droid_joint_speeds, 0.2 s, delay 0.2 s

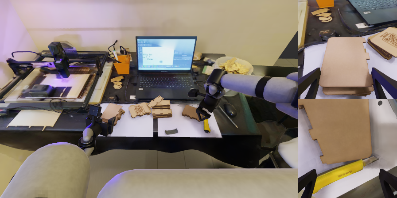R joints -50 28 -64 -65 21 57 -37, 528 -225 35, 0 0 -100, 76 -65 0, 89. L joints 31 41 8 -119 26 7 -13, 493 261 56, 90 -28 -33, -30 -95 -1, 71. Torso joints 680. Base. Camera 63 60 624, 70 0 -72, 0 -100 0

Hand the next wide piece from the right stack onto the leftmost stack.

[0.00, -0.07, -0.06, 0.12, -0.19, -0.20, -0.14, 0.00, 0.00, -0.02, -0.01, 0.01, 0.00, 0.00, 0.00, 0.27, 0.000, 0.000, 0.000, 0.00]
